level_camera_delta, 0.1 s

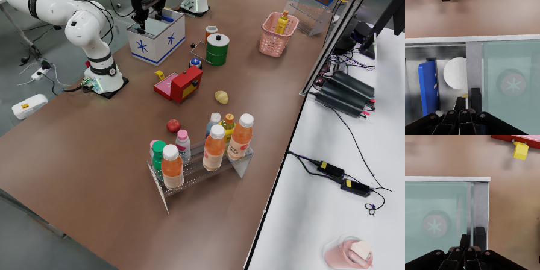R -302 668 1227, 1 100 0, -45 0 -89, 0. L -223 669 1381, 1 100 0, -46 1 -89, 1. Camera 877, 4 81 59, 100 -5 0

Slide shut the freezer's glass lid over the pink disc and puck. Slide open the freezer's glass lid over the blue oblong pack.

R503488505500500501500 L504485505499500500499
